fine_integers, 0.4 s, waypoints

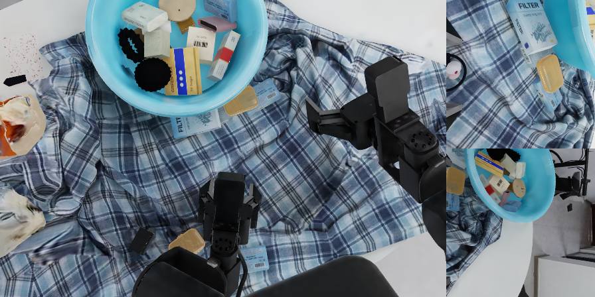R 357 -219 227, 80 14 -59, 15 -99 -3, 107. L 280 -24 26, 61 -30 -73, -43 -90 1, 66. Camera 153 36 1093, 19 -7 -98, -33 -94 0
35694,-21861,22676,-27137,-1853,-13786,10660,28000,-2421,2563,27049,-6042,10578,6624

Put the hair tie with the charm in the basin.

35693,-21861,22676,-27137,-1853,-13786,10660,28337,-2434,1788,27071,-6090,10599,4990
